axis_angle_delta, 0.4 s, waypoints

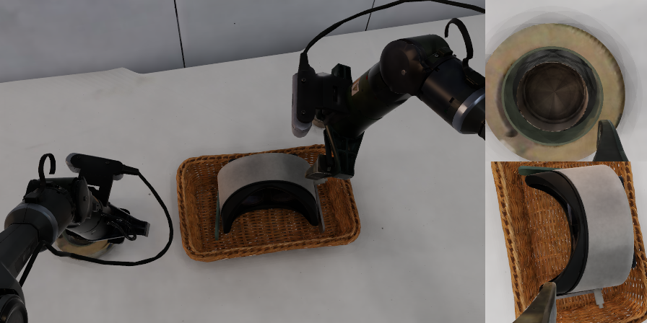R 378 -122 232, 16 37 -92, 96 -26 7, 100. L 371 212 77, 19 -8 -98, -37 -93 0, 41. Camera 8 62 926, 46 -10 -89, -21 -98 0

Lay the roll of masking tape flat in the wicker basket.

right position: 1.7 2.5 -2.9; rotation: -0.02 0.14 0.99 5.8
left position: 0.2 -0.1 0.0; rotation: -0.45 -0.88 -0.17 0.4; gripper: 4.0
